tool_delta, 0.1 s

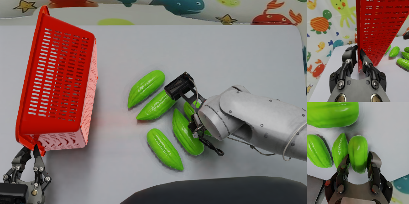R 125 986 193, -11 98 14, 79 0 62, 52. L -255 805 90, 5 0 100, 99 13 -5, 6. Camera 1026, 0 97 23, 100 0 0

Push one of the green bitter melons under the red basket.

R497500515500500501465 L500501500499500487494
